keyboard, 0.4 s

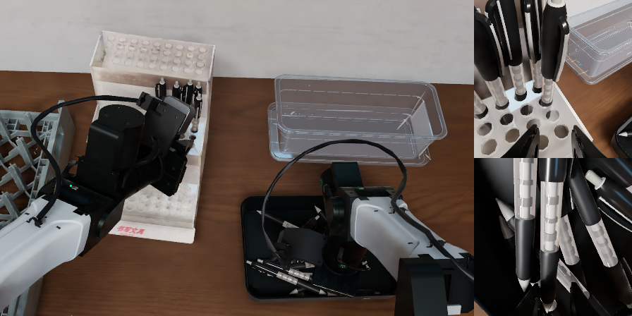R 233 843 310, 6 100 -3, 30 1 95, 19. L -21 687 464, 51 47 72, 83 -3 -56, 21. Camera 879, 8 84 54, 100 -9 0

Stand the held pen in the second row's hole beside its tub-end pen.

R> r1 x1 L> a10 s92 k9 q14 l24 z6
